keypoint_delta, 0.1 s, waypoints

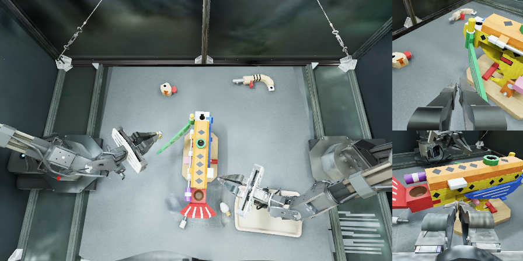R 72 700 82, -84 37 39, 41 -2 91, 0. L -134 697 216, 68 51 53, 63 -3 -78, 0. Camera 828, 0 95 32, 100 0 0

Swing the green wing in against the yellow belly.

R500500500500500500500500500 L500511505495504501494503501
